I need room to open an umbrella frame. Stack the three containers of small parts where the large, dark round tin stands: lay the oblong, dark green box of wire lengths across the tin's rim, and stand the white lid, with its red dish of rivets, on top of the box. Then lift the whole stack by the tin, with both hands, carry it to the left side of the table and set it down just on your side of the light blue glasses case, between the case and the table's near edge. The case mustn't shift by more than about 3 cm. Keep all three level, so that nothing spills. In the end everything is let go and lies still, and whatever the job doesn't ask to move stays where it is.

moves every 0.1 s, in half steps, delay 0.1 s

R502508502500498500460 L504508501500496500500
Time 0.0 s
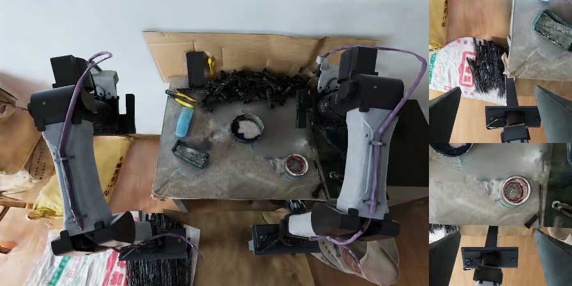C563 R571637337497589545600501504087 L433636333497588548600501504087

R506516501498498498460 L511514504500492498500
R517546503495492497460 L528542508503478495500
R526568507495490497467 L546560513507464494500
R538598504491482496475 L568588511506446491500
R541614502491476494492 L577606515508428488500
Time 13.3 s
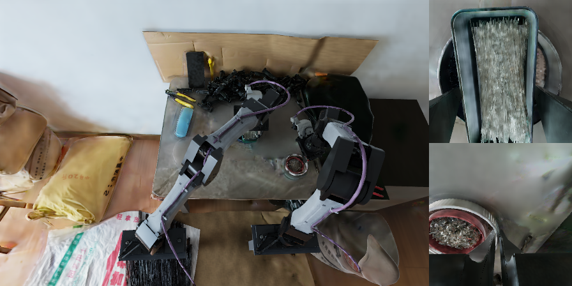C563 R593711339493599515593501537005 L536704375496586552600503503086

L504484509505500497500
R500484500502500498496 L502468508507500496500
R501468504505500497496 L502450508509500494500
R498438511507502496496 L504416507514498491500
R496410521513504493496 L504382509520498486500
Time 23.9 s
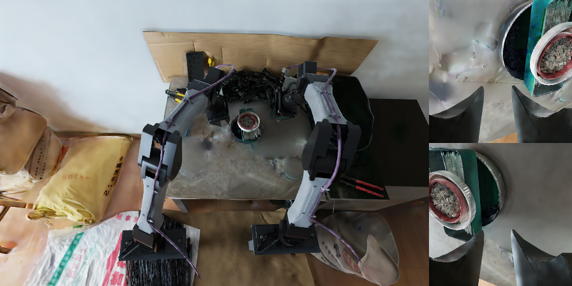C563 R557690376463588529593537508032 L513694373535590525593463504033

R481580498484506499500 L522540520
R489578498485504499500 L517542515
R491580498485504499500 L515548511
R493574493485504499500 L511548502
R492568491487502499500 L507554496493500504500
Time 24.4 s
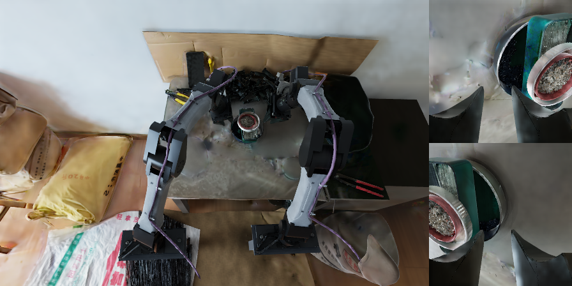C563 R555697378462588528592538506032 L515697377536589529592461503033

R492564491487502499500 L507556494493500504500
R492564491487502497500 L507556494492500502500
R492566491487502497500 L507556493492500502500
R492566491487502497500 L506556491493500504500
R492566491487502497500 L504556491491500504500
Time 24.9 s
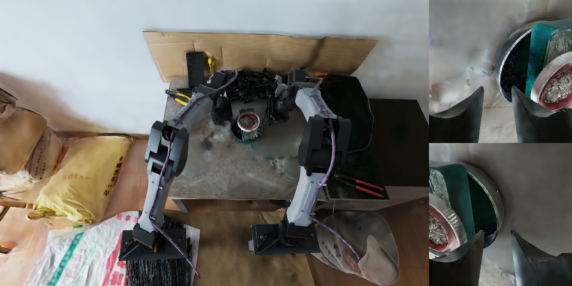C563 R555700378462588528592538506032 L516701378536588529592461503033

R494562491487504497500 L504554491491500504500
R496558491485504497500 L504548491492500502500
R496552489485504497500 L507540493492500502500
R496550491487502499500 L504536491492500502500
R496546491489502498500 L504534491493500504500
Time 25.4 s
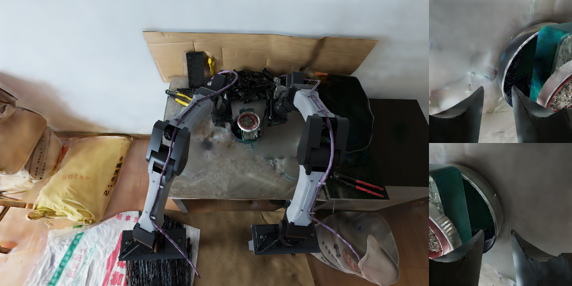C563 R554702378462588528592538506032 L516703378536589529592462503033

R496544491489502498500 L504534491493500504500
R498538490489502498500 L504532491493500504500
R499524494493502497500 L505526493494500501500
R502510498 L503514495
hold
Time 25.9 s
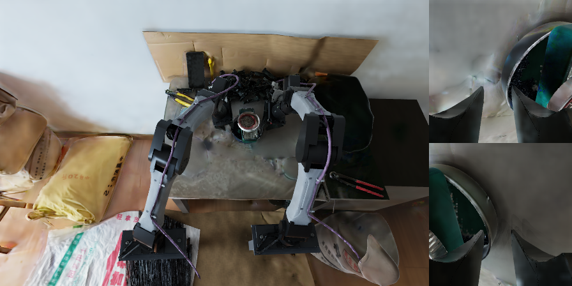C563 R554708377463590523593537503032 L516707377535590526593463505033

hold
hold
hold
R494500501500500500478 L508500500500500500477
R490498500500500500478 L516500501500500500477
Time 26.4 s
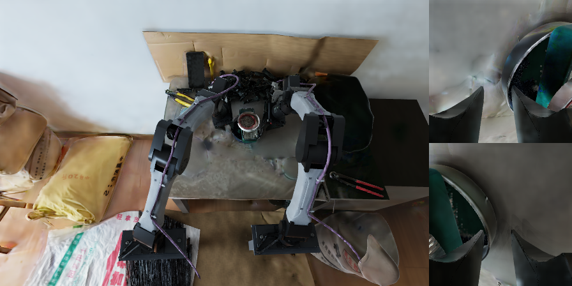C563 R554708377463590523593538503023 L517707377536590525592462505023

R492500500500500500486 L513500501500500502486
R504500501 L499504504
R508500500 L496498509
R508500500 L494498509
R508500500 L494498509
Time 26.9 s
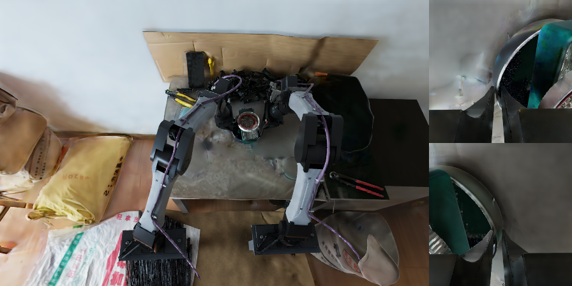C563 R552708377462590523592538503010 L519707376536590525592462504008

R508500500 L494498509
R506500501500500498491 L496498509502500502493
R504500499500500498491 L495498507502500502493
R504500499502500500492 L497498507502500502494
R504500499500500500492 L497498505502500502494
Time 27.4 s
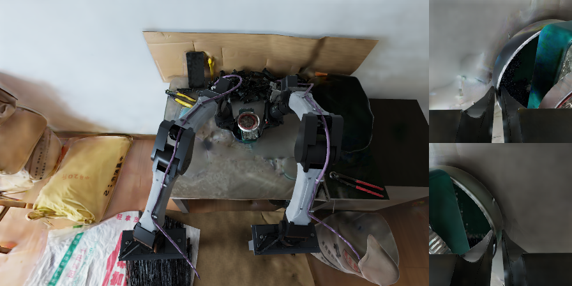C563 R552708377463590523592538503009 L519707376535590525593462505007

R502500500500498500492 L499498504502500500494
R500488500 L498488502
R500478500 L500476502
R500456500 L500454502
R499434506 L499436504
R492414512510498498492 L491418508507500496494
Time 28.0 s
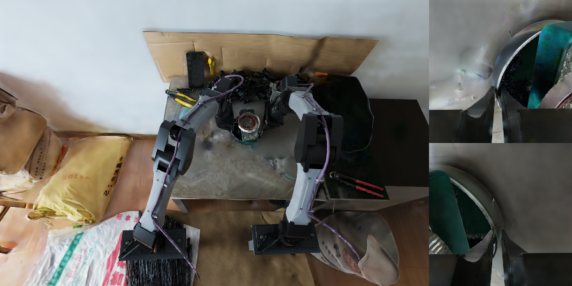C563 R552707374463591519593537501009 L519705374533592521594465505007

R485400515514498499492 L484406511509500494494
R464400503514500499492 L461408498509500494494
R446396497518500500493 L439406492512500491494
R415406485519500504493 L409416476512498491494
R397426466515500505493 L392434463511500492494
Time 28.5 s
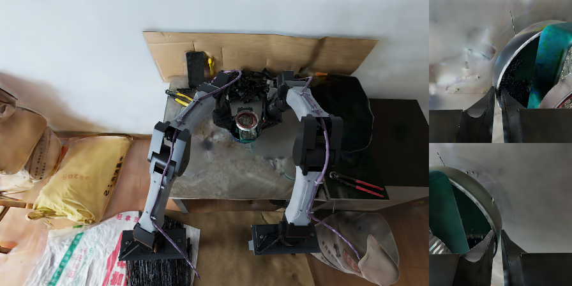C563 R545698372466592519594535501008 L512697372532592522594466505007

R391446455509502506493 L384454453507500493494
R390458451507502505493 L383466449505502493494
R392460451507502505493 L385468448507504493494
R394458452509504506493 L387466450509504492494
R396456452509504506493 L389466449511504492494
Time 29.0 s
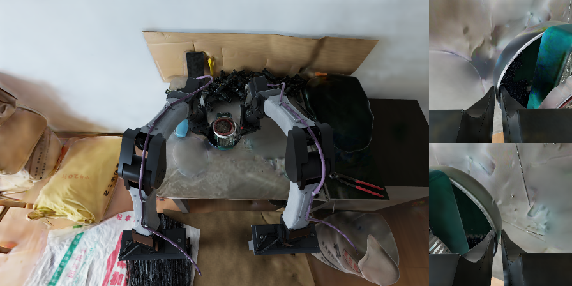C563 R521697361466592520594535503008 L489696361531593521594466508007

R396458452509504504493 L389466447511504492494
R396460452507504505493 L391470447511504492494
R396462452507504505493 L391472447511504492494
R404466452507504505493 L398476450511506492494
R409468454507504505493 L404478450511506492494
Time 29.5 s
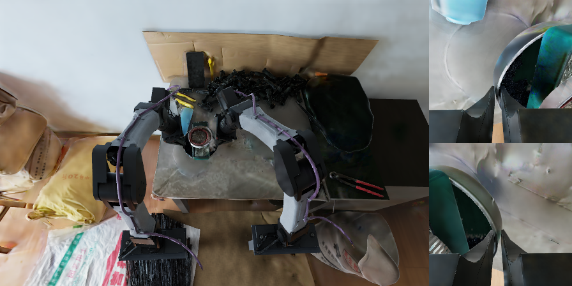C563 R498697351465592521594535503008 L466695350532592522594466508007

R427476462507504505493 L422486457511506492494
R439486470505502505493 L435494462511504492494
R465494481505500503493 L462504473509504494494
R482500491 L480510484509502494494
R491498498 L492504491507500494494
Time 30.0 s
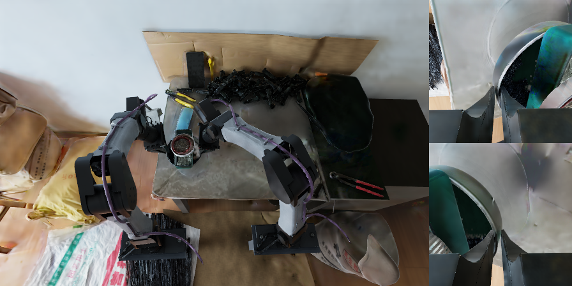C563 R487698344467591524594534502008 L454697345534591523593464505007

R492490500501498506493 L492496491507500496494
R494488499501498506493 L493492493505500497494
R494486499501498506493 L493492493505500497494
R494486499501498506493 L493492493505500497494
R494486499 L494492493505500497494
